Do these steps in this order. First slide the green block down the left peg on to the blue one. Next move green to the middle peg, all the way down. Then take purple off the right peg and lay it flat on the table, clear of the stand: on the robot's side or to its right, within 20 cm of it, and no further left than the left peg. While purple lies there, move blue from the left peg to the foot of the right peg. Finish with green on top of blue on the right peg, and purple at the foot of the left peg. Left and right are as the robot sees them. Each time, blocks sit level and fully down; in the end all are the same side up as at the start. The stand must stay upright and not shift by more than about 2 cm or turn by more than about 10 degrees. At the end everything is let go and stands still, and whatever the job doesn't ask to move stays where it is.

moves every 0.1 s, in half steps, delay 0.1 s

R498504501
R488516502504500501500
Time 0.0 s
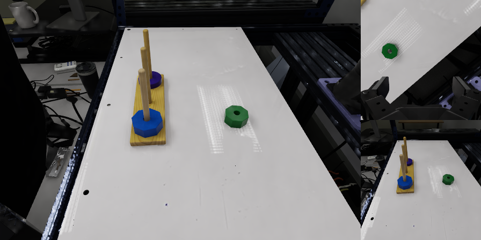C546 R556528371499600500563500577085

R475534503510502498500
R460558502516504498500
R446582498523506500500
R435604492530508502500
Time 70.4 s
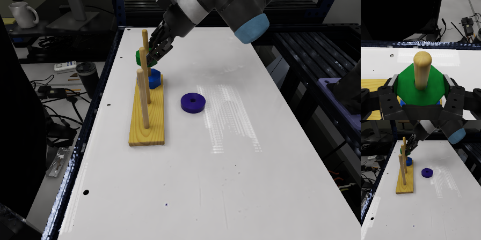C546 R475578384429570494492500600055

R504548499
R504550499
R502544499
R502536499
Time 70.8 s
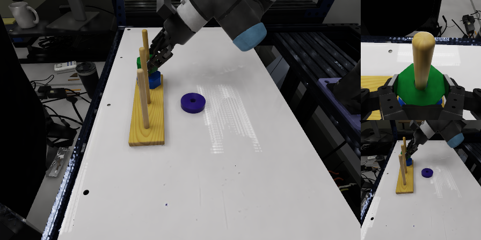C546 R475583384429570494492500600055

R502528499
R503522497
R504518499
R504512499500502500515
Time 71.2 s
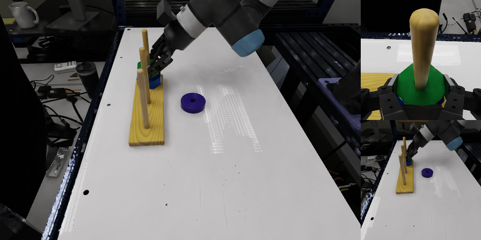C546 R475586384429570494492500600055

R504508499500502500515
R504506499500502500515
R504504499499500498515
R504504499499500498515
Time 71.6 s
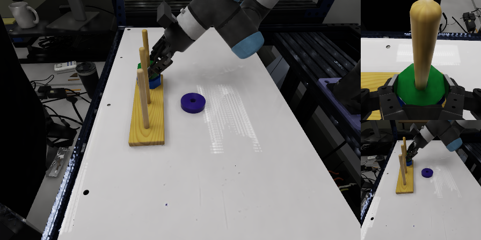C546 R475587384429570495493500600062

R504504499
hold
hold
hold
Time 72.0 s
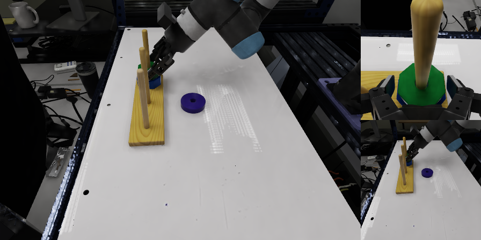C546 R475588384429571495493500600070

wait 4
R531464504
R562432505
R563434504
R553446504
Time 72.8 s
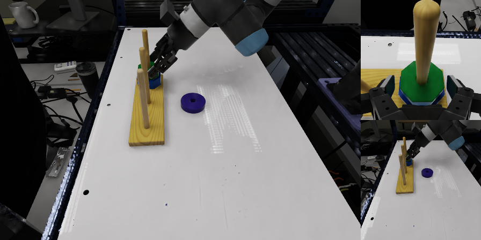C546 R478585384430571495493500600070

R536466504500500500515
R520480503500500500515
R511490502500500500515
R505494502500500500515
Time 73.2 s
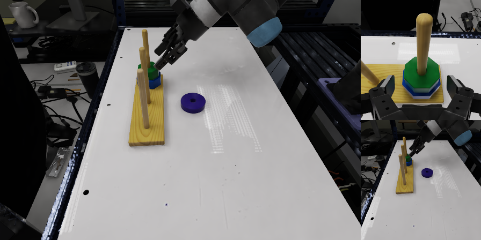C546 R483580384430571495493500600075

R503498501500500500506
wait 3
R514508491
R545528466
R592552432
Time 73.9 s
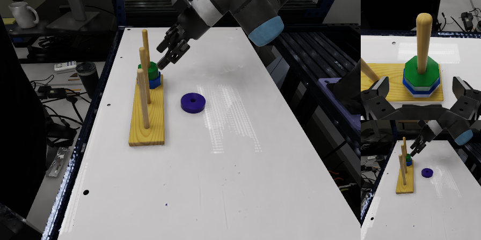C546 R484579384430571494492500600085

R640568400
R676574380
R684566380
R659550399
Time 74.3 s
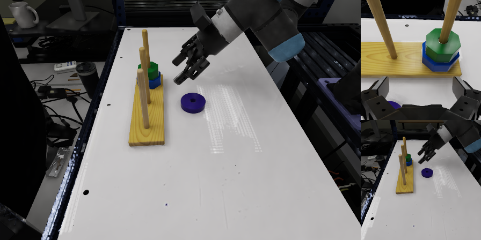C546 R499586374430571495492500600085

R613530431
R570518457
R537508478
R517506489
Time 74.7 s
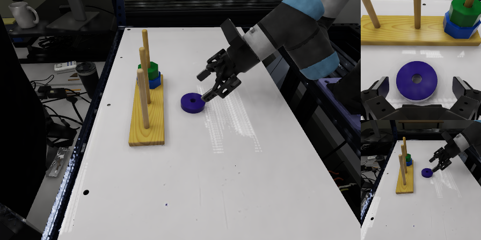C546 R513591365429571495492500600085

R507504495
R503502497
hold
hold
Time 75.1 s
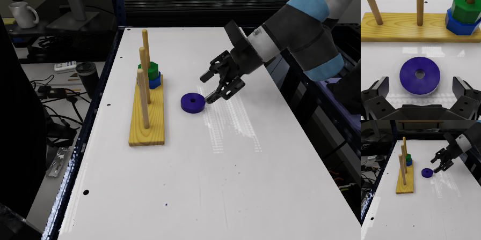C546 R516591363430571495492500600085

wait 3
R489508500
R481516501
R474524499
R468528499
R465532498
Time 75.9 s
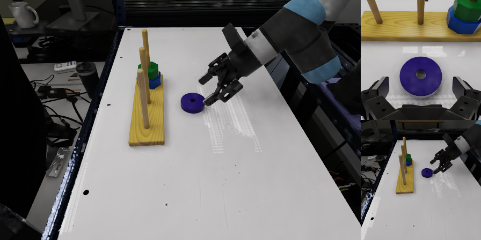C546 R514593363430571494492500600085

R463532499
R463534499
R468528499
R472522500
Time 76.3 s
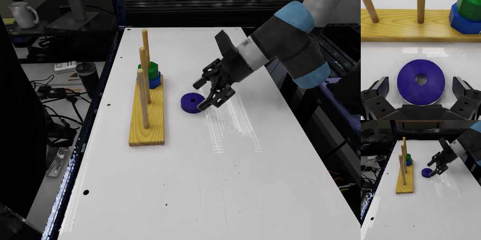C546 R510597363430571494492500600085

R477518500
R483512500
R487508500
R492504501
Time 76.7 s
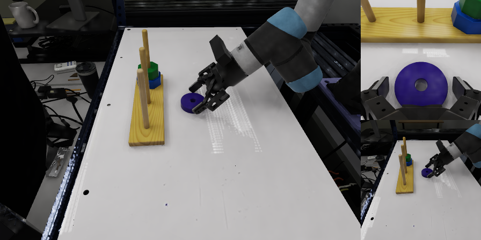C546 R508600363430571494492500600085

R494502500
R496500501501500502460
R496498501501500502460
R496498501501500502460
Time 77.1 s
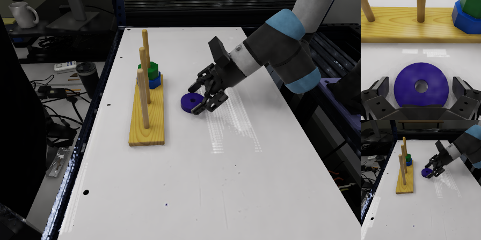C546 R507601363430571495492500600085

hold
R498498501500500500460
R500500500500500500460
R500500500500500500460
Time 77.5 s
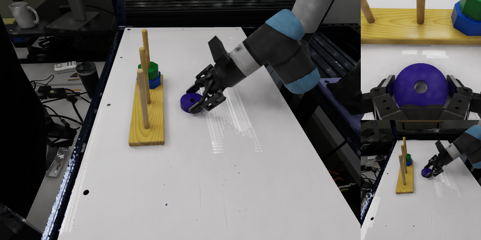C546 R507600363429570495492500600068

R500500500500500500460
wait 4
R500492500
R500484500
R500442494
R498402488
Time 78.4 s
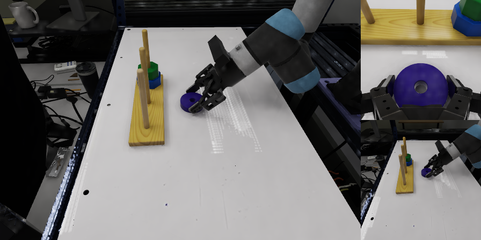C546 R507600363429570495492500600068

R494368472
R489348459
R485340442
R481338430
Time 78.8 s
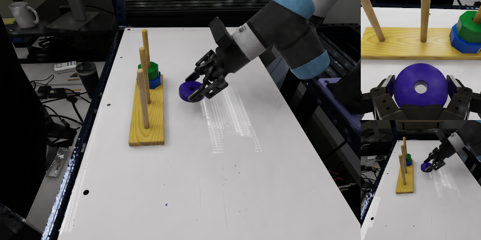C546 R506586360429571495492500600068

R476342417
R475346409
R472350400
R479386420
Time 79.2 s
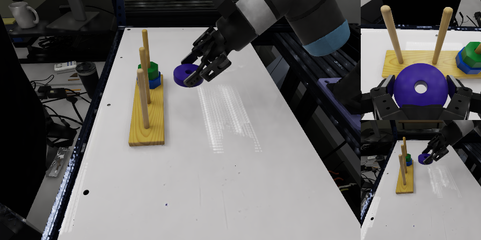C546 R503568351429571495492500600068

R478388416
R485420442
R489444459
R494466477
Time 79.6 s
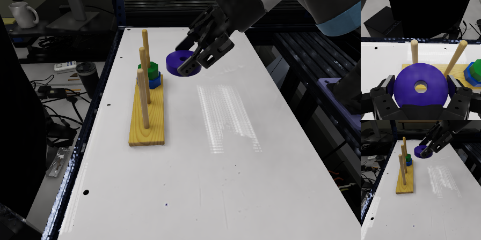C546 R500555341429571495492500600068

R498482488
R498490494
R499496498
hold
